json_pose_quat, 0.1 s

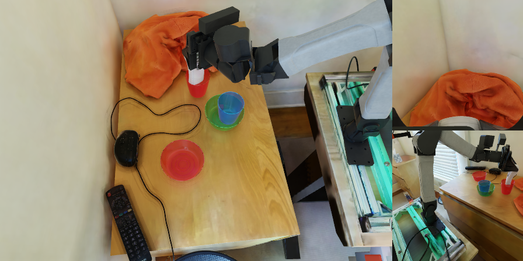R 491 -154 176, 60 -78 -19, -80 -60 -9, 58. Camera 456 365 694, 3 -46 -89, -100 -6 0
{"arm": {"position": [0.491, -0.154, 0.176], "rotation": [0.256, 0.676, -0.369, 0.584], "gripper": 0.058}}

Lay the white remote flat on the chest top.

{"arm": {"position": [0.477, -0.154, 0.234], "rotation": [0.240, 0.639, -0.383, 0.622], "gripper": 0.017}}
